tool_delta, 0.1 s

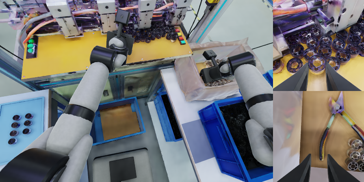R 384 540 315, -8 96 28, 97 0 26, 24. L -9 413 422, 26 49 84, 96 -1 -29, 25. Camera 652, 8 92 39, 100 -9 0

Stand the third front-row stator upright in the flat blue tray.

R502503492499500500501 L505500487502499499495
